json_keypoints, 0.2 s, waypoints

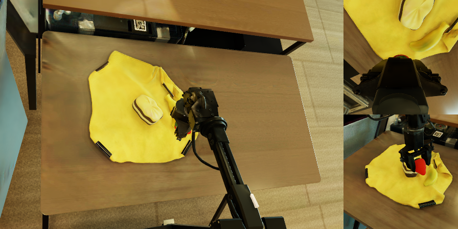R 311 -62 100, -8 -17 -98, 88 -47 1, 37. Camera 150 249 721, 26 -41 -88, -12 -91 39
{"arm": {"points": [320.4, -41.9, 218.1, 285.8, -48.3, 99.8, 336.3, -75.3, 100.4]}}

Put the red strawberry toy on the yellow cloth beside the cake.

{"arm": {"points": [352.8, 24.6, 220.7, 335.6, 10.0, 102.4, 353.6, 1.3, 102.6]}}
